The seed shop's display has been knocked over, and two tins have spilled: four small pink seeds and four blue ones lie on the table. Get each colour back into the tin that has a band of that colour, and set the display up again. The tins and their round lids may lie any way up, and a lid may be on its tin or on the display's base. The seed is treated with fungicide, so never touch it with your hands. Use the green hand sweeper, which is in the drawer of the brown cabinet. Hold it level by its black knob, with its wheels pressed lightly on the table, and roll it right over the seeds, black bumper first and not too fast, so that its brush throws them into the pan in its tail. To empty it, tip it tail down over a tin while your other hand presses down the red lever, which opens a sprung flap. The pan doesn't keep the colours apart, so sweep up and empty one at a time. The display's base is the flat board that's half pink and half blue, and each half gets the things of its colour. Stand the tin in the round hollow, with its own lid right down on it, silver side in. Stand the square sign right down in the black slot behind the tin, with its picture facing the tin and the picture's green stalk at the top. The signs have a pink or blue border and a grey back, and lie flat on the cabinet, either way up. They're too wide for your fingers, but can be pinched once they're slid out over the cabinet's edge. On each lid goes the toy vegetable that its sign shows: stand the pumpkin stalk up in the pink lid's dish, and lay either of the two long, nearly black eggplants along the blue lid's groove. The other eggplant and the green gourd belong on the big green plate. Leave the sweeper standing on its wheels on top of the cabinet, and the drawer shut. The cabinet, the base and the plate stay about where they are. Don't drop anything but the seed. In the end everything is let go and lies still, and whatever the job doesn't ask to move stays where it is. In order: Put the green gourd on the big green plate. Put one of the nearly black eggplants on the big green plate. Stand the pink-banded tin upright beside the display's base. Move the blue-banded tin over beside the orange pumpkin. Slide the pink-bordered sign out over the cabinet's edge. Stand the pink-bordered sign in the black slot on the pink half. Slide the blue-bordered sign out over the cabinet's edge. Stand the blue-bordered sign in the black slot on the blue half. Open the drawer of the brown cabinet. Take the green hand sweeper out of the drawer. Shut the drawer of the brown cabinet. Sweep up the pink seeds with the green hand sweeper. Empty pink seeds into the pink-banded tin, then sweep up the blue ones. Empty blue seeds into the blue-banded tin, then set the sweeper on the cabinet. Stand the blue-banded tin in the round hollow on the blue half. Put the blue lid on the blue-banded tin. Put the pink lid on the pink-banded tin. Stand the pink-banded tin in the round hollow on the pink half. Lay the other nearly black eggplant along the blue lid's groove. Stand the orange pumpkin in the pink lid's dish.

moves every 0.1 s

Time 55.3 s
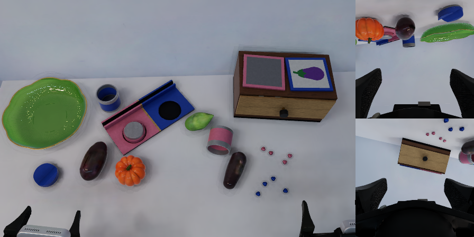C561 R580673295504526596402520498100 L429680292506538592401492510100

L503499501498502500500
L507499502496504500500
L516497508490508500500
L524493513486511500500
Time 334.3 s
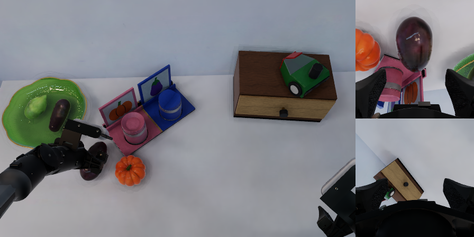C561 R582666299507574567436555446096 L438698333518587547406501534086

L500516500
L500522500500500499500
L501525499
L501526500
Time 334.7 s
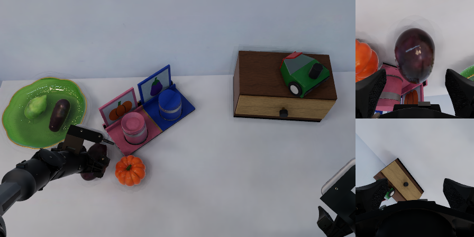C561 R582666299507574567436555446096 L439704332519586547406502534086

L501522500
L502518500499500501500
L503512500
L503509499
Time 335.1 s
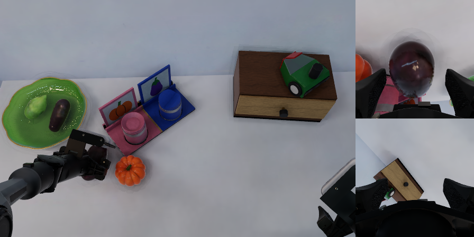C561 R582666299507574567436555446096 L438709333517587547405501532086

L504506499
L504504499
L504503498499502499460
L504502498499502499460
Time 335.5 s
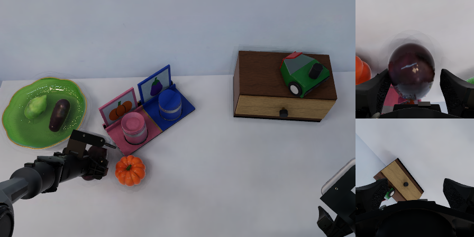C561 R582666299507574567436555446096 L438710333517587547405501532065

L504502498499502499471
L503502498499501500484
L502502499499501500485
L502502499499501500485
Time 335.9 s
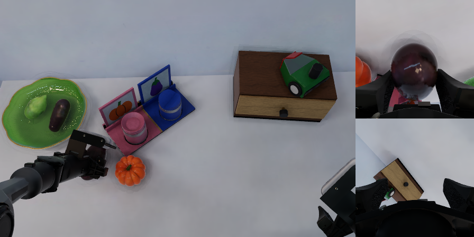C561 R582666299507574567436555446096 L438710333517587547405500533057

L502501499
L502501499
L502501499
L502501499
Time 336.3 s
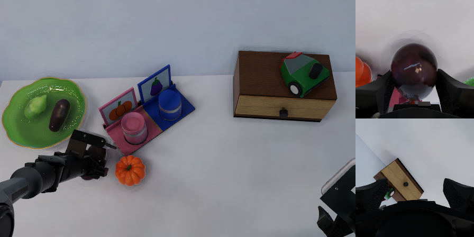C561 R582666299507574567436555446096 L438710333517587547406500533057

hold
hold
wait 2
L500499500
L500496500
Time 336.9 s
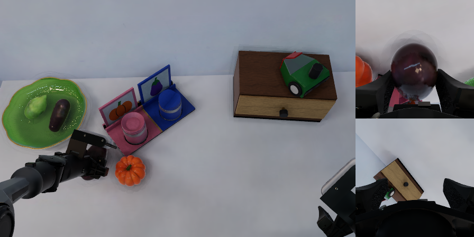C561 R582666299507574567436555446096 L438710333517587546405501533057

L500491500
L500487500
L499476500
L499465503503500500490
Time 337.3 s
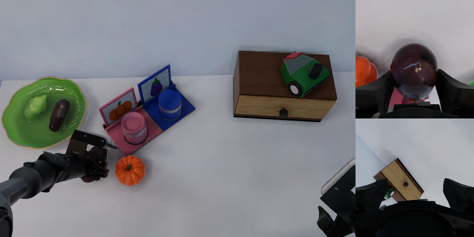C561 R582666299507574567436555446096 L439708330518589543406503534057

L507446509508501498490
L515432513511503497490
L527429519512505496490
L535433523512507496490
